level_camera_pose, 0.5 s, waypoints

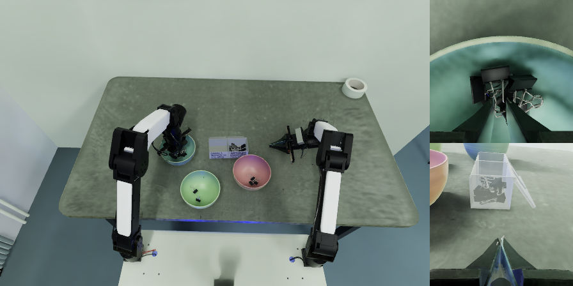R 257 895 600, -97 25 3, 2 -7 100, 0. L -149 890 562, 0 100 -1, 70 1 71, 12. Camera 922, 1 83 56, 100 -1 0
R564724400403525503502493600000 L463723390500600499570501571012

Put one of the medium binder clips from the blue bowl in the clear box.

L466711389500600499571501571000
